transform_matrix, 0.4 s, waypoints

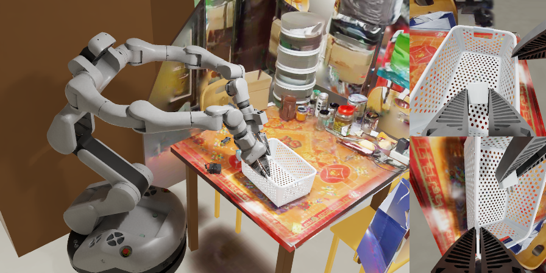R 780 -67 134, 46 17 -87, 58 69 44, 8. L 740 70 124, 50 -26 -83, -47 -88 -1, 43. Camera 987 -1404 1236, -28 78 -56, 94 34 0
right matrix: -0.676 0.576 0.460 0.780 0.702 0.692 0.166 -0.067 -0.222 0.435 -0.872 0.134; gripper: 0.008
left matrix: 0.727 -0.474 0.498 0.740 -0.398 -0.881 -0.257 0.070 0.560 -0.011 -0.828 0.124; gripper: 0.043

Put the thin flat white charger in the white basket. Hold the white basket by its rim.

right matrix: -0.679 0.572 0.460 0.780 0.700 0.694 0.169 -0.067 -0.223 0.437 -0.871 0.133; gripper: 0.000
left matrix: 0.731 -0.469 0.496 0.762 -0.391 -0.883 -0.260 0.057 0.560 -0.004 -0.829 0.062; gripper: 0.000
